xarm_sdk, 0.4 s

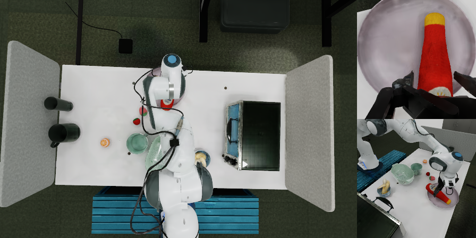R 710 63 36, -12 3 -99, -19 -98 0, 83. Camera 506 33 1065, 4 -3 -100, 2 -100 3
arm.set_servo_cartesian([709.5, 62.7, 36.2, -179.9, 7.2, -10.7])
arm.set_gripper_position(850)

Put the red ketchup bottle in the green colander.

arm.set_servo_cartesian([708.8, 62.8, 31.7, -179.8, 7.2, -10.4])
arm.set_gripper_position(775)
